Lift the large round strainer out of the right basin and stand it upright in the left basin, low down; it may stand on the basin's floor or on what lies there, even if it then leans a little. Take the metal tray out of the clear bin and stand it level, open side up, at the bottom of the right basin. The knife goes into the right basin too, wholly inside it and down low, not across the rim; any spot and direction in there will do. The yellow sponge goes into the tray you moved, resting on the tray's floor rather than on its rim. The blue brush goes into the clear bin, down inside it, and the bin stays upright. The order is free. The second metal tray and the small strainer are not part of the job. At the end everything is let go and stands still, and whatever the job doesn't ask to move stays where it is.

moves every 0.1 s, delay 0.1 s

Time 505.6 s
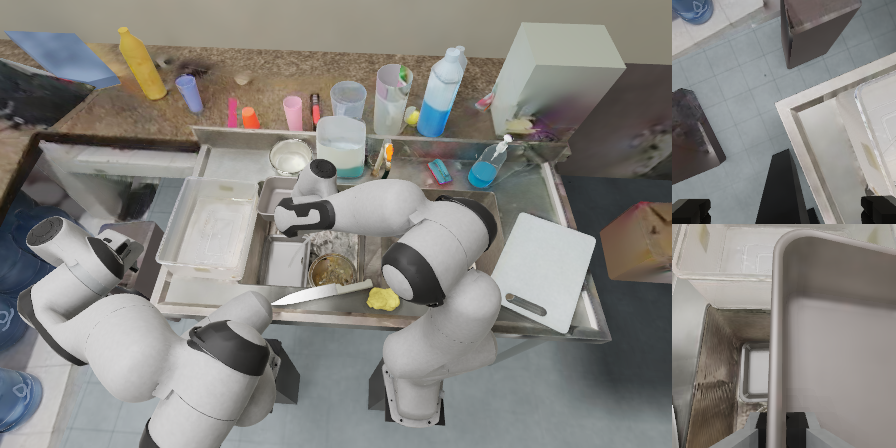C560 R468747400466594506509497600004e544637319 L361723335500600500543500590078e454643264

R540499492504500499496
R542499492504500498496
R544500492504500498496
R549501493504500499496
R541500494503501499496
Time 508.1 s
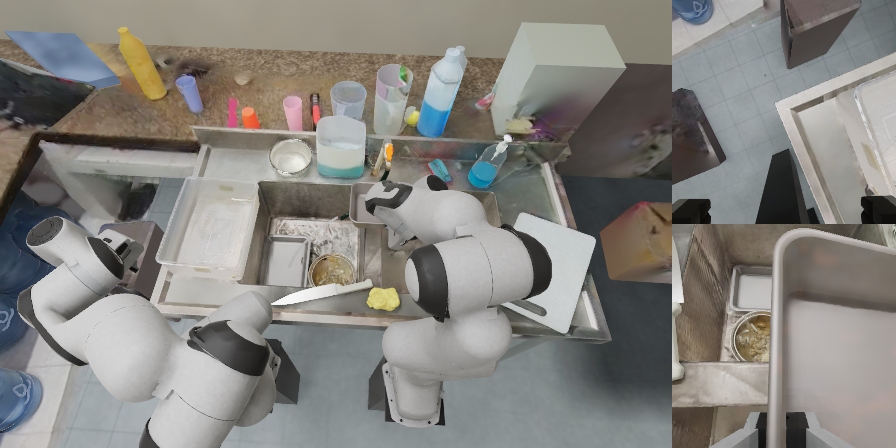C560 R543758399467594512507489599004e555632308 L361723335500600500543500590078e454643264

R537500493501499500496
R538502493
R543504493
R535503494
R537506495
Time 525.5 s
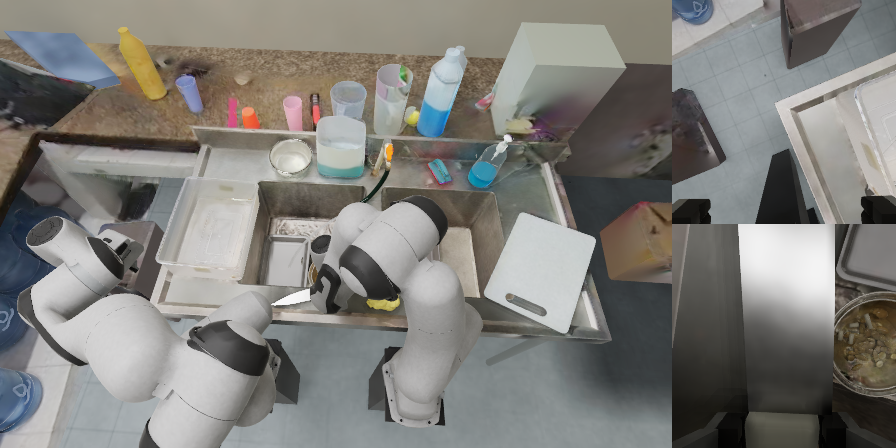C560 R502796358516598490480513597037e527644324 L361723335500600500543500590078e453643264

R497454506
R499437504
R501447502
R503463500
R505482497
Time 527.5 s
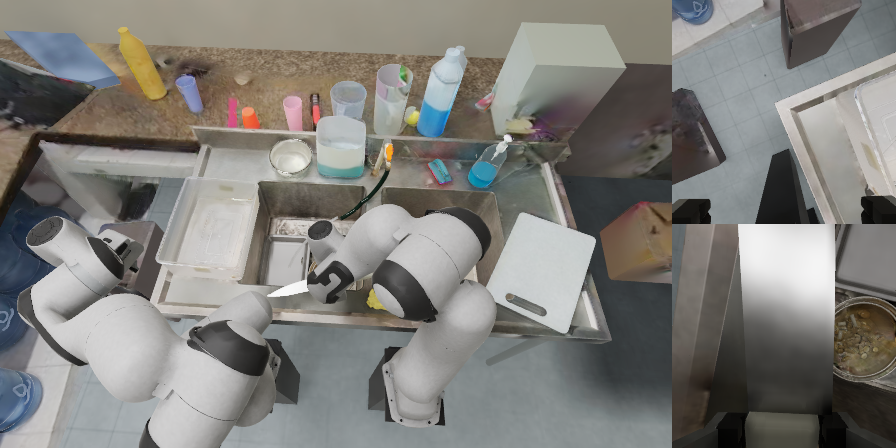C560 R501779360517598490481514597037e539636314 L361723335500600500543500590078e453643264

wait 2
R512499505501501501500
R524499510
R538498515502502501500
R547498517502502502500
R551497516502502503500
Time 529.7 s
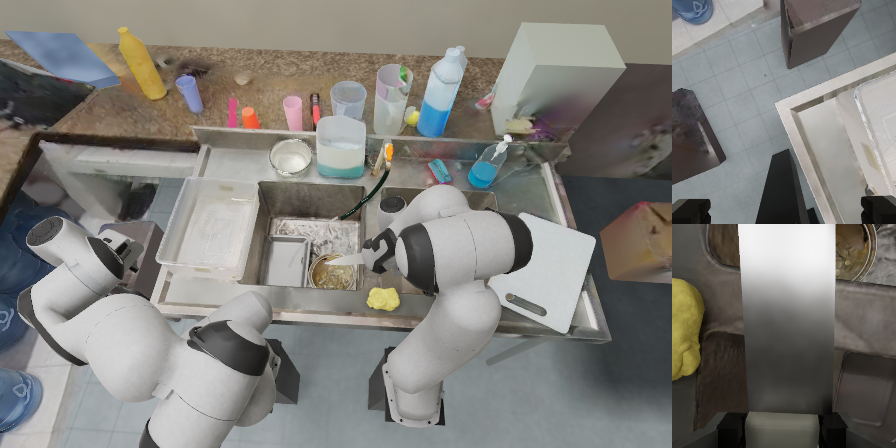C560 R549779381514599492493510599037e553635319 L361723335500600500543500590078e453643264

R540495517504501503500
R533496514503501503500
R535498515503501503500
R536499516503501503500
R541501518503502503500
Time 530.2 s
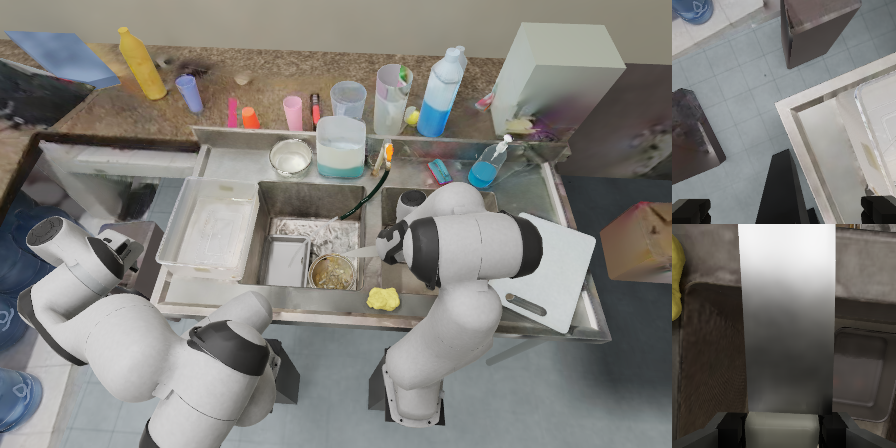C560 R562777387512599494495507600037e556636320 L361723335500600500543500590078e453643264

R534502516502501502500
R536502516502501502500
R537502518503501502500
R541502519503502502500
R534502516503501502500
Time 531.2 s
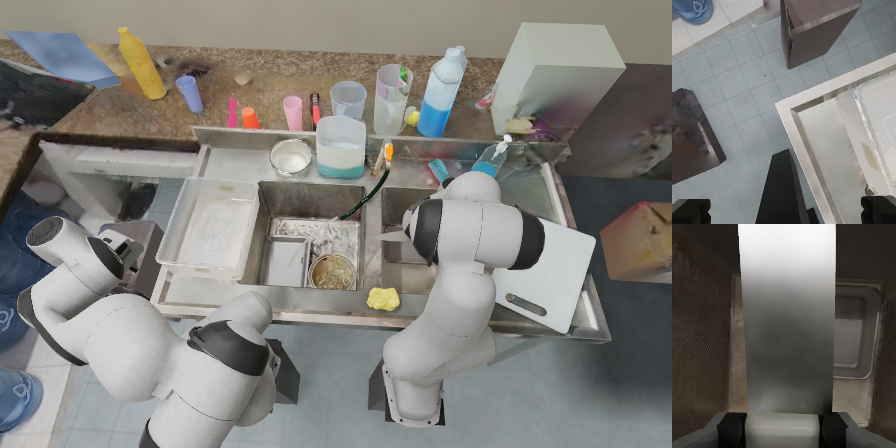C560 R590776398509600497501503600037e561639329 L361723335500600500543500590078e453643264

R534509516502502502500
R539511518502502503500
R532510515501501503500
R531518513501501502500
R530526510501501502500
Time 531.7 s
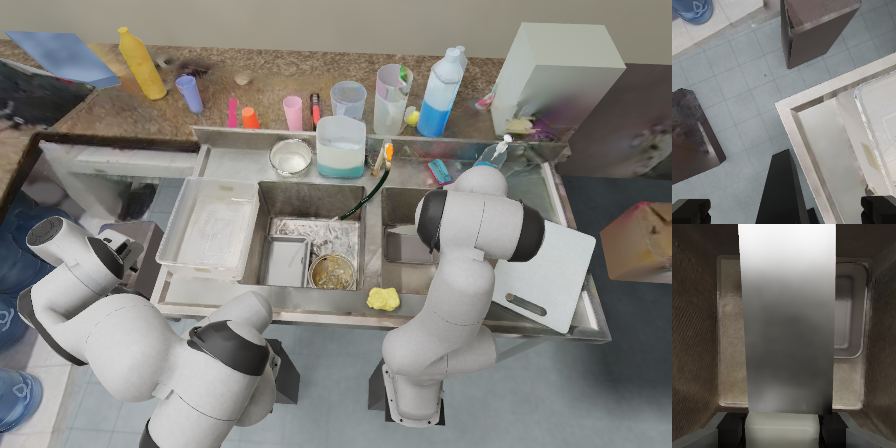C560 R604778404508600498504501600037e564643335 L361723335500600500543500590078e453643264

R531533510502501503500
R524528509502501502500
R521534506
R516540503
R513546501503499501500
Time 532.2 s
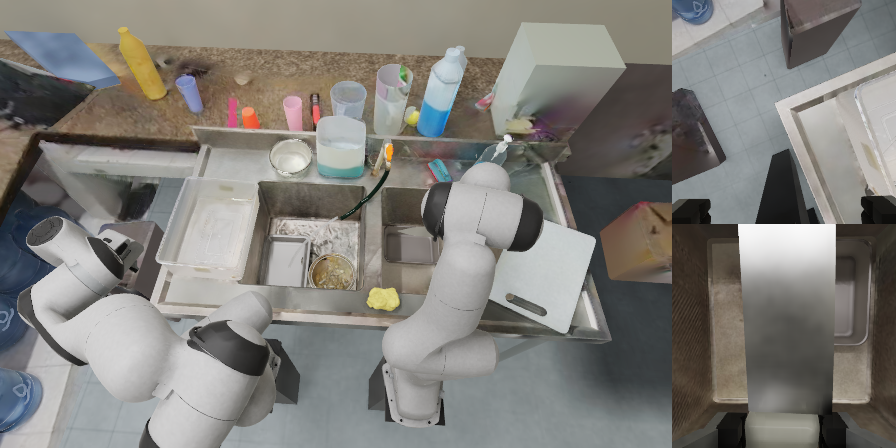C560 R613787405507600497507503600037e570650344 L361723335500600500543500590078e453643264

R510538500503499501500
R509540498
R507541497
R505545496503499500500
R504537497
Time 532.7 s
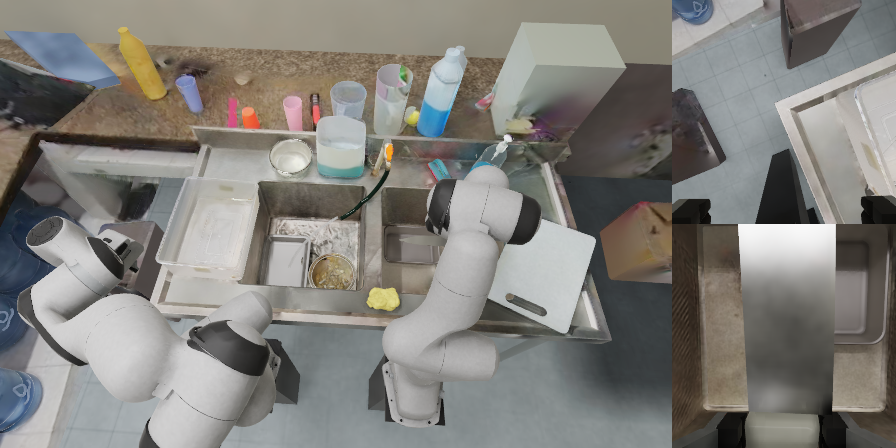C560 R616802403506600497506502600037e575659352 L361723335500600500543500590078e453643264

R504540496
R505542496
R505545494503500500500
R505537495
R506540495
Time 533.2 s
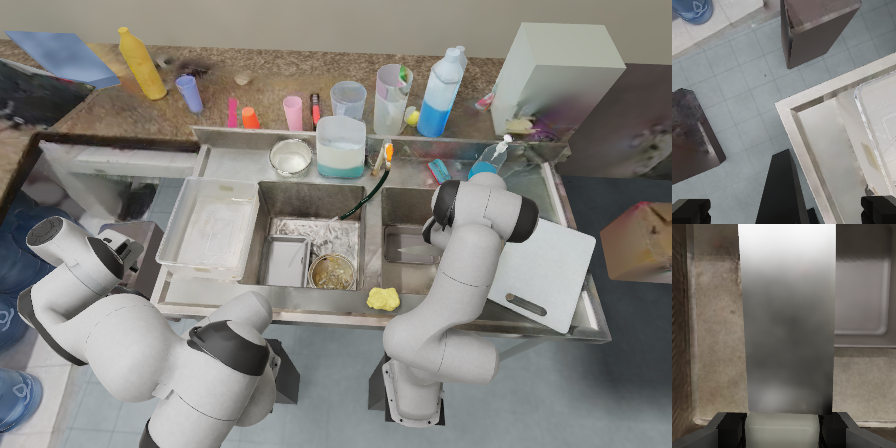C560 R616817400506600497506503600037e581669358 L361723335500600500543500590078e453643264

R506541495
R506545494503499499500
R505537496503499499500
R505540495
R505542496
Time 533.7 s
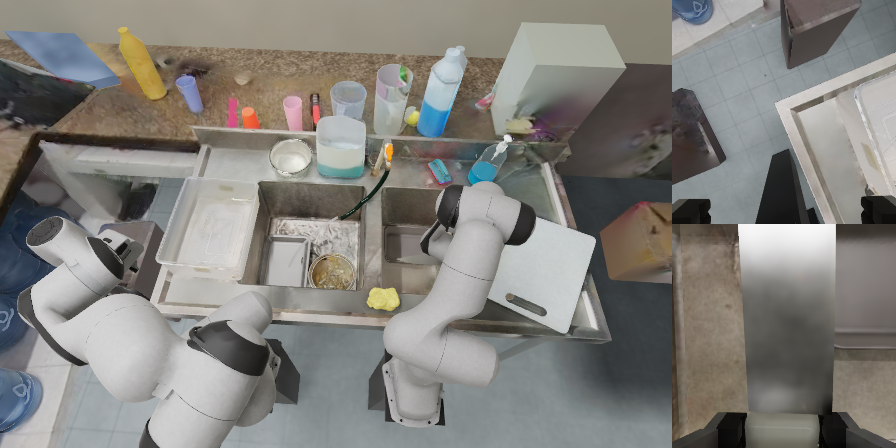C560 R617831397506600497507503600037e586681363 L361723335500600500543500590078e453643264

R505546495
R505538496
R505541497
R505543498503498499500
R505544499503498499500
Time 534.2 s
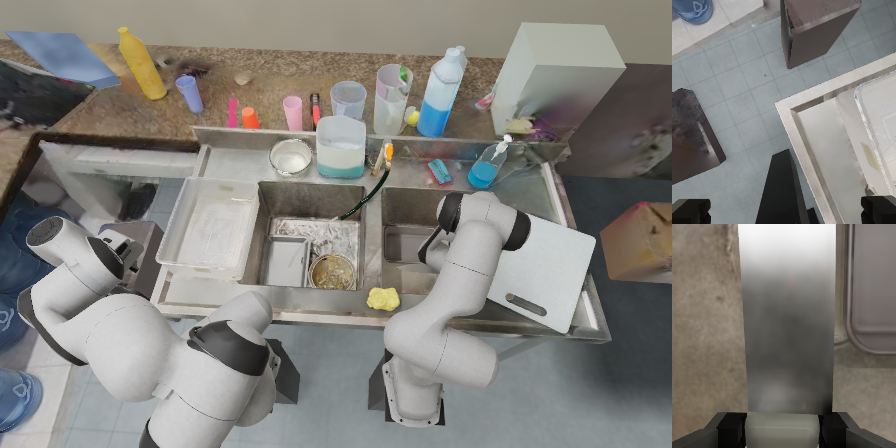C560 R618845394506600497507503600037e590694366 L361723335500600500543500590078e453643264

R505538500503499499500
R504535501
R504531502
R504526503
R503522503
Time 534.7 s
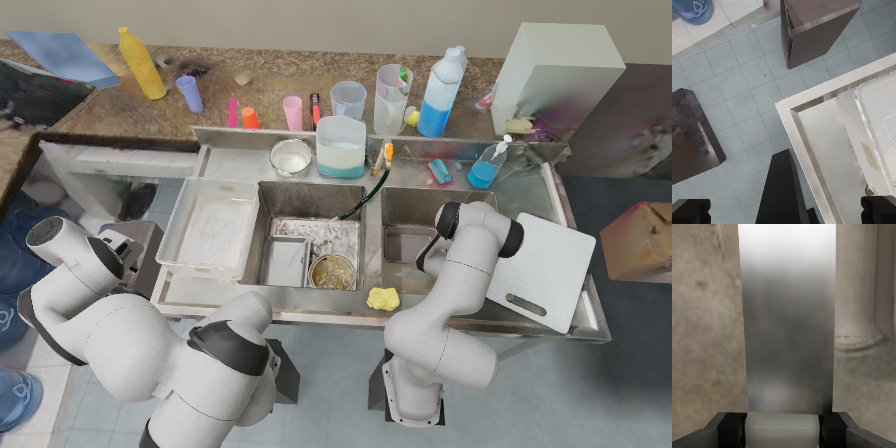C560 R618858393506600497506503600037e592706367 L361723335500600500543500590078e453643264

R503518503
R503515503
R503513503
R503511502
R502511502
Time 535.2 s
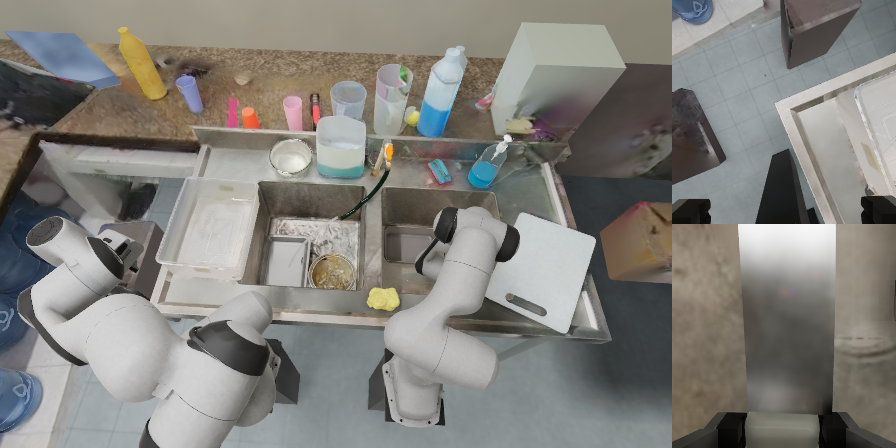C560 R618865393506600497505502600037e593713367 L361723335500600500543500590078e453643264

R502510502
R502507502
R502505501
R502502501502500500514
R502500501502500500513
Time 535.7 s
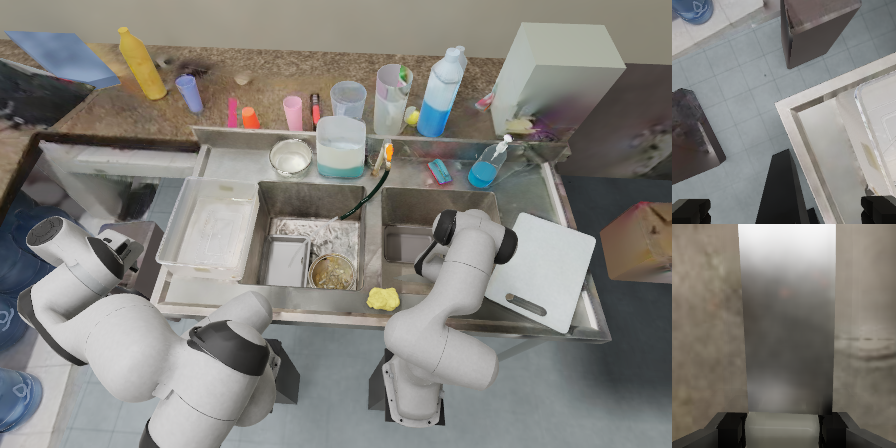C560 R618868393506600497505502600038e593716367 L361723335500600500543500590078e453643264

R502499501502501500511
hold
hold
hold
hold
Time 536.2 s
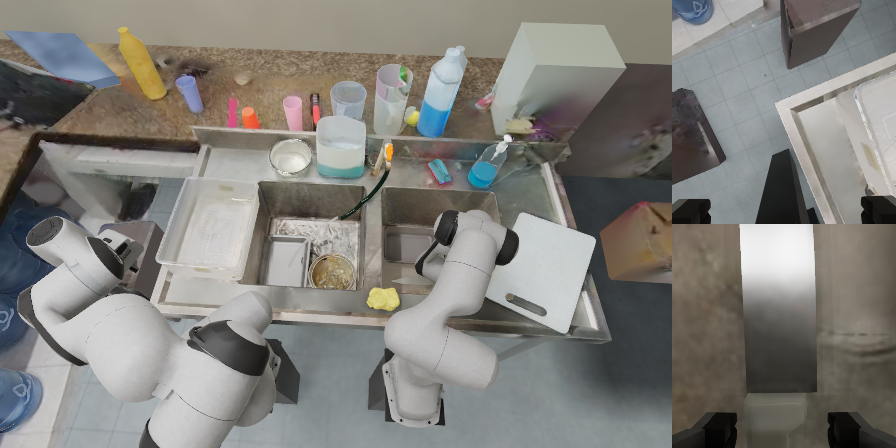C560 R619868394506600499506501600048e594716367 L361723335500600500543500590078e453643264

R498500499
R498501498
R498501498
R499500498
hold
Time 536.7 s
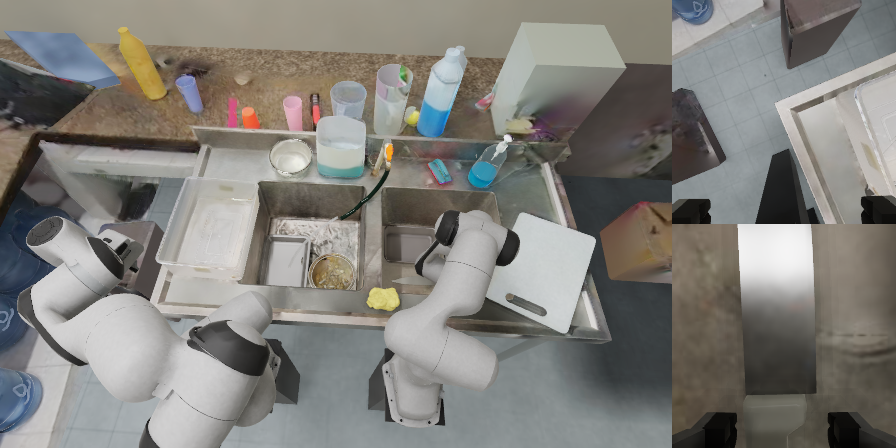C560 R619868394506600499507500600048e594716367 L361723335500600500543500590078e453643264

hold
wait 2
R499486500
R499473500
R495455499499499501530
R492440499498500502530
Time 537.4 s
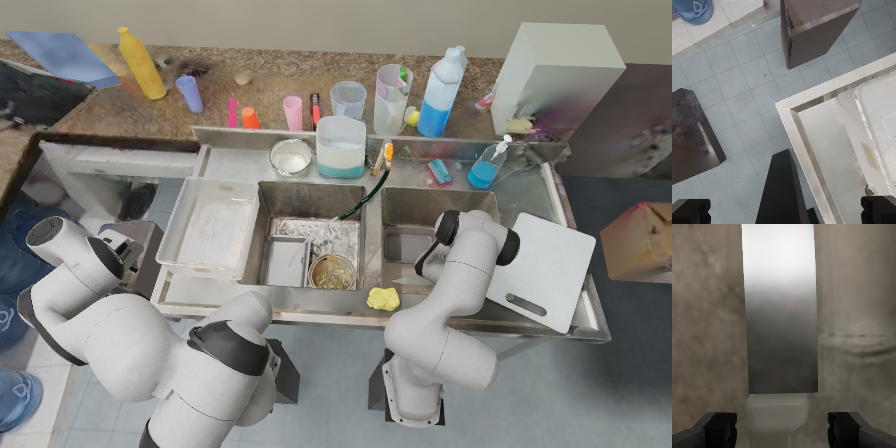C560 R619866394506600500506500600054e594714366 L361723335500600500543500590078e453643264

R488424497496500503517
R483413495494501504500
R483430493494501504500
R481427491493501505500
R480424489492502505500
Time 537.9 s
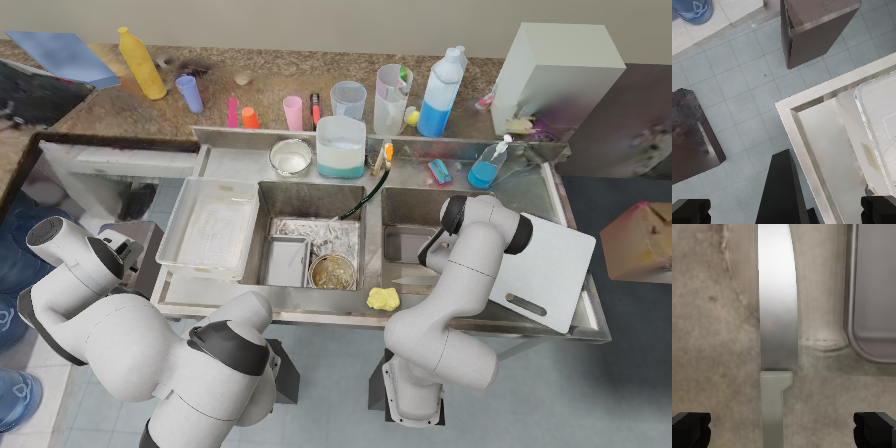C560 R616845395504600499505501600076e592693365 L361723335500600500543500590078e453643264

R479417488491502505500
R479410489491502505500
R484429490493502503500
R483427490493503503500
R482426488493503504500
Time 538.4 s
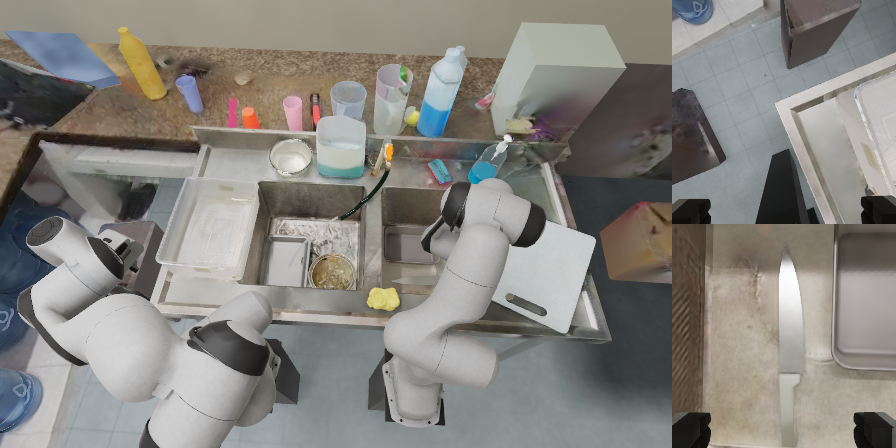C560 R611820394499600492505508600076e585670357 L361723335500600500543500590078e453643264

R478420486492503505500
R474413486492502505500
R479432488494502503500
R470435483494502503500
R462438477493503504500
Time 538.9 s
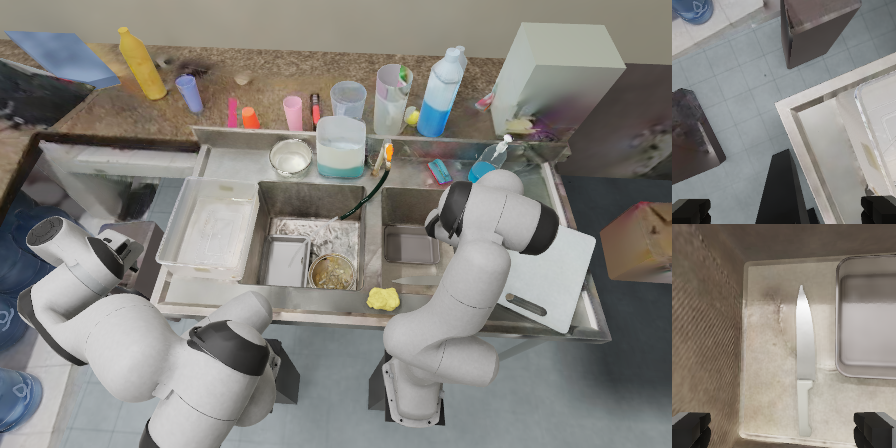C560 R605796392493599485505516599076e577651343 L361723335500600500543500590078e453643264

R456447473493503504500
R454453473494502504500
R454460473494502504500
R463470477495502503500
R462478477496502503500
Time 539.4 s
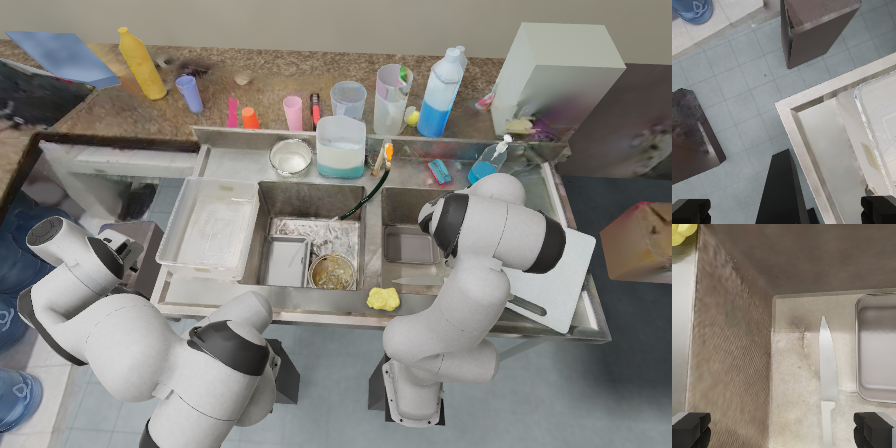C560 R592782384489597477504523597076e570640329 L361723335500600500543500590078e453643264

R460483476496502503500
R455485474496503503500
R460487479496503503500
R458489479497503504500
R457491478497503504500
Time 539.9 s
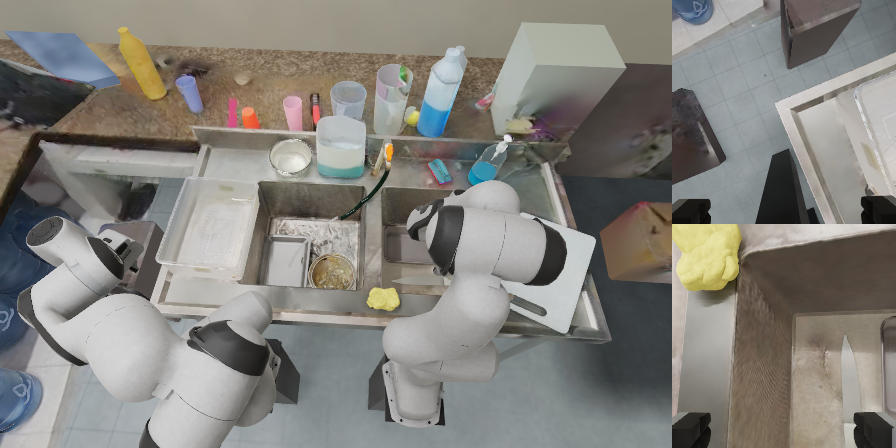C560 R580778375487595472503528596076e566636321 L361723335500600500543500590078e453643264

R453493475497504504500
R460493479497504503500
R458494479497503503500
R457494478497503504500
R455495477497504504500
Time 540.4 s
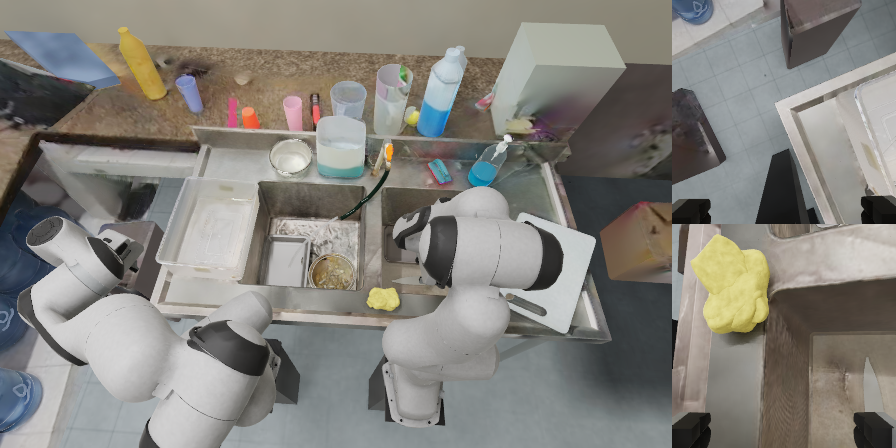C560 R567779367484594469503532595076e562635317 L361723335500600500543500590078e453643264

R460495480498504503500
R464494483498503503500
R469494486499503502500
R472494488499503502500
R475494490499503502500
